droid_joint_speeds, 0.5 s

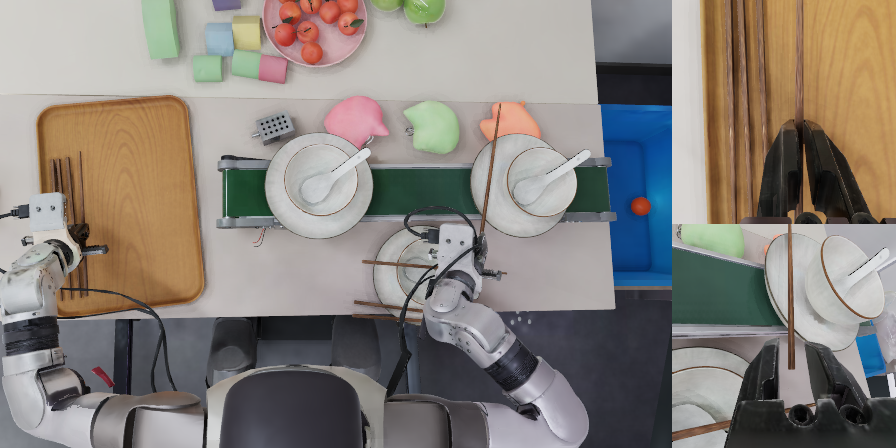R joints 4 -77 7 -44 89 40 -68, 238 -280 138, 68 -44 -59, -14 -87 48, 17. L joints -8 64 6 12 -57 59 -8, 257 357 40, 47 3 -88, 11 -99 3, 5. Camera 162 1 934, 12 -8 -99, 0 -100 8

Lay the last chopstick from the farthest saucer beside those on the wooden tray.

[0.00, 0.00, 0.00, 0.01, -0.01, 0.00, 0.01, 0.79, -0.01, -0.01, 0.00, 0.00, 0.02, 0.02, 0.00, 1.00]
